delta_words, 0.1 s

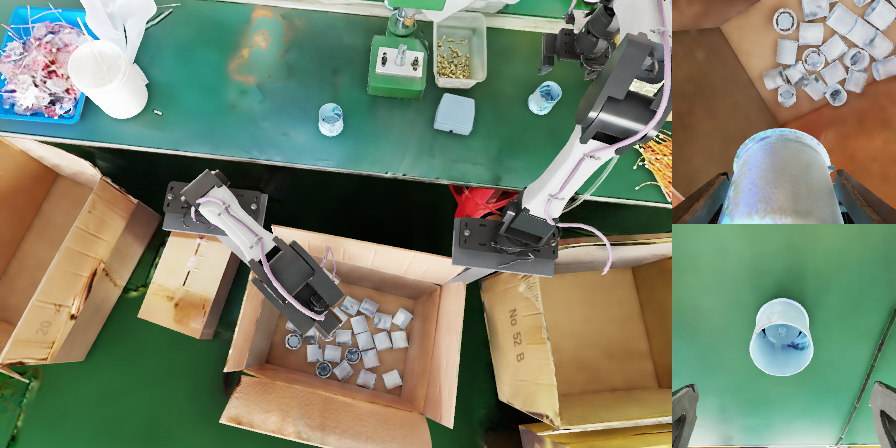R 472 862 542, -1 100 0, 99 1 -12, 90. L -73 1219 98, 0 100 1, 75 1 -66, 51. Camera 1702, 0 97 25, 100 0 0

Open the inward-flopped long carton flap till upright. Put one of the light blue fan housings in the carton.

L left 3 down 37 near 3 tipaway 0 close 26
